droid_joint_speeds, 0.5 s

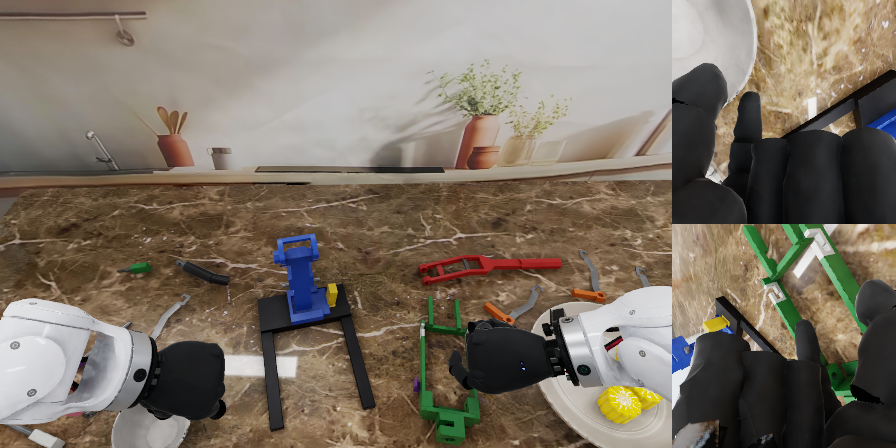R joints -54 -30 24 -85 -120 -21 -48, 421 -227 59, 21 -3 -98, -16 -99 0, 40, tips -3 -122 203, 10 -171 195, -25 -133 94, -8 -135 88, 8 -125 80. L joints 50 -28 -17 -107 79 -36 -8, 347 197 57, -17 29 -94, 49 -80 -34, 16, tips -3 137 197, 4 156 187, -23 131 94, -13 128 84, 4 124 76. Camera 160 -10 625, 69 0 -73, 0 -100 0

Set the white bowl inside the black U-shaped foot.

[0.00, 0.00, 0.00, 0.00, 0.00, 0.00, 0.00, 0.56, 0.000, 0.000, 0.000, 0.000, 0.000, 0.000, 0.000, 0.000, 0.000, 0.000, 0.000, 0.000, 0.000, 0.000, 0.000, 0.03, -0.03, 0.03, 0.07, 0.08, 0.04, 0.07, 0.83, 0.000, 0.000, 0.000, 0.000, 0.000, 0.000, 0.000, 0.000, 0.000, 0.000, 0.000, 0.000, 0.000, 0.000, 0.000]
